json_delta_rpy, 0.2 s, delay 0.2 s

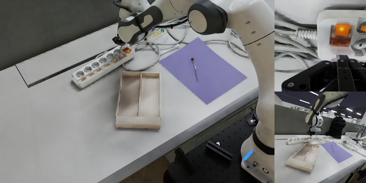R 772 95 67, 30 3 -95, -11 99 0, 0. Camera -228 680 1115, 53 -35 -77, -56 -83 0

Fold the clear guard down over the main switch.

{"arm": {"position": {"x": -2.4, "y": -0.3, "z": -4.5}}}
